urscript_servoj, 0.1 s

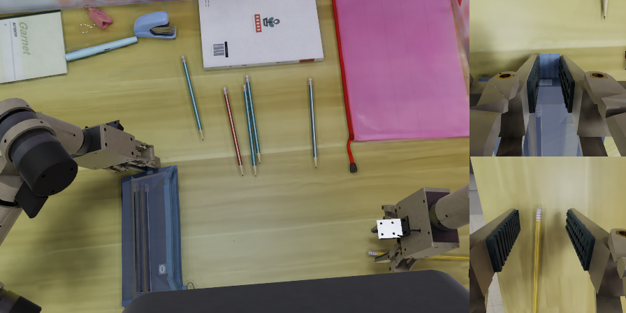R joints 133 -102 46 116 31 -136 163, 231 -228 55, -1 18 -98, 100 -7 -2, 41. L joints 31 100 -52 -80 -36 100 -53, 408 155 43, 10 -40 -91, 1 -92 40, 17. Camera 99 27 901, 34 -3 -94, -8 -100 0
servoj([2.3215, -1.7835, 0.8113, 2.0333, 0.5414, -2.3769, 2.8472]) # right
rq_move(116) # right
servoj([0.5438, 1.7496, -0.9141, -1.3916, -0.6308, 1.7410, -0.9257]) # left
rq_move(199) # left

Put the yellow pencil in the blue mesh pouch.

servoj([2.3023, -1.8209, 0.8423, 2.0150, 0.4760, -2.4285, 2.8658]) # right
rq_move(104) # right
rq_move(255) # left
